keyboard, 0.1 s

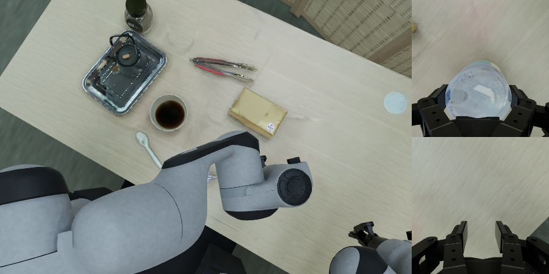R 390 807 -179, 0 100 -1, 17 -1 -99, 35. L 164 897 -19, 0 100 2, 25 2 -97, 71. Camera 1001, 0 99 12, 100 0 0

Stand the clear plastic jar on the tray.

L> a9 r4 w7 x40
